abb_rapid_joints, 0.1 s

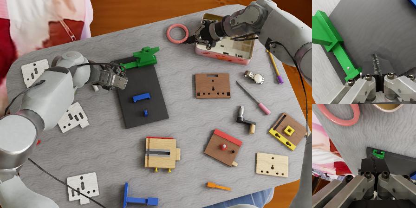R joints -153 -58 70 44 -110 -29 44, 676 -196 116, 24 67 -70, -95 4 -30, 0. L joints 155 71 -80 -56 -29 -18 31, 628 37 52, 18 -46 -87, -75 50 -42, 0. Camera 106 63 1254, 31 -9 -95, -26 -97 0
T_ROB_R: MoveAbsJ [-153.4,-58.0,70.3,44.0,-110.1,-28.7,44.5], vmax, fine, tool0;
T_ROB_R: g_MoveTo 0.0;
T_ROB_L: MoveAbsJ [155.4,71.1,-80.4,-55.7,-29.5,-18.3,31.4], vmax, fine, tool0;
T_ROB_L: g_MoveTo 0.0;

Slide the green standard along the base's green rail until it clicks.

T_ROB_R: MoveAbsJ [-154.5,-58.5,70.0,47.6,-111.7,-30.0,39.2], vmax, fine, tool0;
T_ROB_L: MoveAbsJ [155.9,71.2,-79.8,-55.8,-29.2,-17.9,31.7], vmax, fine, tool0;
T_ROB_L: g_MoveTo 0.5;
